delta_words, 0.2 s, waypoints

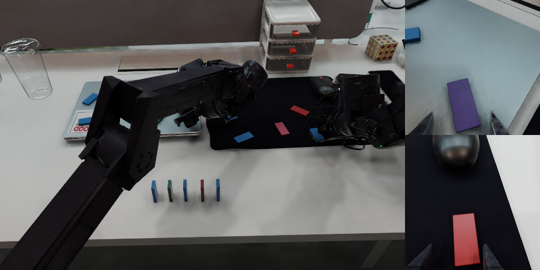R 306 497 586, 13 58 80, 99 0 -15, 40. L -46 483 631, -56 53 63, 75 0 66, 46. Camera 520, -2 68 74, 100 3 0

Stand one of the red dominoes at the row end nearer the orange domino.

R right 2 down 11 away 9 tipaway 0 open 1 L left 7 down 3 away 9 tipleft 1 open 1
